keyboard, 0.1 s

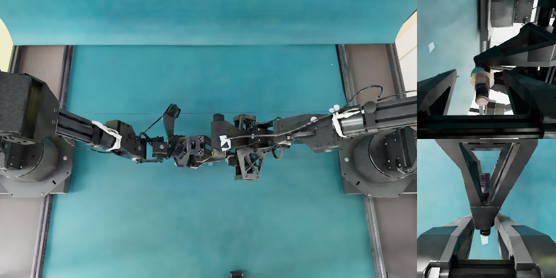R 61 711 162, -44 90 0, 0 0 100, 19. L 41 717 163, 98 21 2, 21 -98 1, 51. Camera 808, 1 96 27, 100 -1 0

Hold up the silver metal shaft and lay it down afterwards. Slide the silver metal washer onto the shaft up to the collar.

R> x19 L> a4 r2 z14
